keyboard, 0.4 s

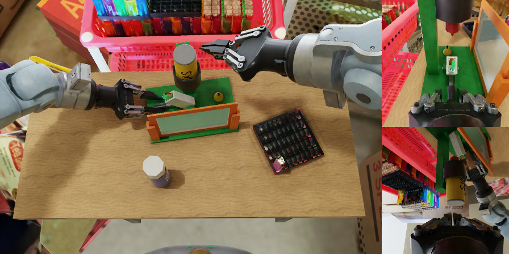R 2 560 350, -75 50 43, -50 0 -87, 4. L -110 816 354, 78 61 12, 14 1 -99, 30. Camera 1364, -4 94 34, 100 4 0

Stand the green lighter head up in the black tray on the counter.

R> x1 L> a2 r2 w1 z4
